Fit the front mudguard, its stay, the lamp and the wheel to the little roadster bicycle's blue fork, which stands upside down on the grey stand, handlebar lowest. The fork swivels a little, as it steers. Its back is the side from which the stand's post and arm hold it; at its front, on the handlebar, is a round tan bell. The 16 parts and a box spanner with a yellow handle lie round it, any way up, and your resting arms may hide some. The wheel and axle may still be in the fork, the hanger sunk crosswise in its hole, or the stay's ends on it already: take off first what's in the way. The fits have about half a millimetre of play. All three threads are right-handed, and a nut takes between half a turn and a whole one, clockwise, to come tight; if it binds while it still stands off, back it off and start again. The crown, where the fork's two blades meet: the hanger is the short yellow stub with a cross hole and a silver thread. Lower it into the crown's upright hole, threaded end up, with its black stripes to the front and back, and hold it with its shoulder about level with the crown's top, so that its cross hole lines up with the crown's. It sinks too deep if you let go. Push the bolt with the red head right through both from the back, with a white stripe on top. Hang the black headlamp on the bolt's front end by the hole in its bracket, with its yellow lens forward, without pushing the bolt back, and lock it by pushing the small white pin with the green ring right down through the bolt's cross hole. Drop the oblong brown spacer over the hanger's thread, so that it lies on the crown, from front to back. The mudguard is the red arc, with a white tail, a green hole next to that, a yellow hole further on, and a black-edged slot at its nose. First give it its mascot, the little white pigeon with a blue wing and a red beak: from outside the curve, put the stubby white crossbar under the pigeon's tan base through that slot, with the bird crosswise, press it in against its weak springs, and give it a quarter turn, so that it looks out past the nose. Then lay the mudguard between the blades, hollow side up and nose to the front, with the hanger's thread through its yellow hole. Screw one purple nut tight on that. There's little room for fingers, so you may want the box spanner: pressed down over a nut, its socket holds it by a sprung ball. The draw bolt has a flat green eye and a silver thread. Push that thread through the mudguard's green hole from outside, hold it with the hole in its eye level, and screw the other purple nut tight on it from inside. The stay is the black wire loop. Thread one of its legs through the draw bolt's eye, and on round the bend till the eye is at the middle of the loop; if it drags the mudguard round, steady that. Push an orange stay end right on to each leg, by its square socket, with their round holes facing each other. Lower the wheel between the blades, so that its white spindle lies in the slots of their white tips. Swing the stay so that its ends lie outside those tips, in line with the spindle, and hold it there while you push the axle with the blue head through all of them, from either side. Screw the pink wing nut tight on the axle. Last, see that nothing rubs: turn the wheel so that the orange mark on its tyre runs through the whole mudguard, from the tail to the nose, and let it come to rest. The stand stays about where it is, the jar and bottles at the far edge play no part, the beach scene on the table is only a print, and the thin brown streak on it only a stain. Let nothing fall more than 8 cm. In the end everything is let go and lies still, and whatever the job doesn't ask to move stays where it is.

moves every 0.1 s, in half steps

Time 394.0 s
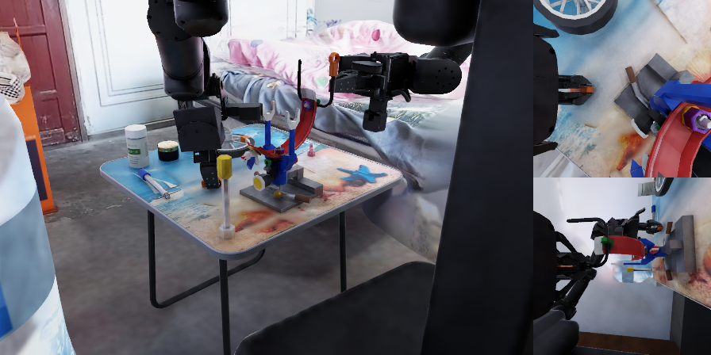C524 R536558494424498435565500424005e635504522 L471616496512599496489497401012e476509430

L509444507503496492490
L520420513506494487490
L530402518509490479490
L542398520510488471490
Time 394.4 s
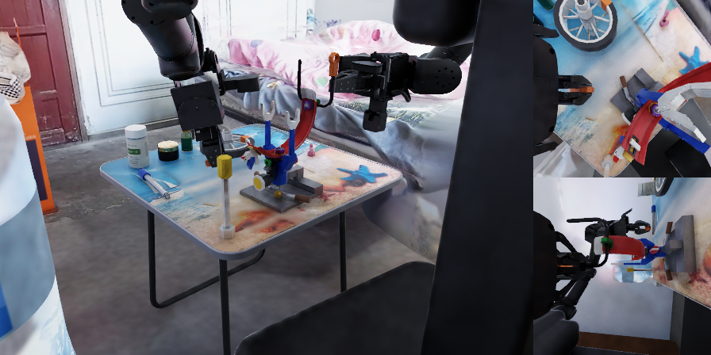C524 R536558494424498435565500424005e635504522 L475601497523597500496501400012e466502423

L542396520512486469490
L542396520512486469490
L544402520512486469490e468462469
L544408520512486469490e473466474
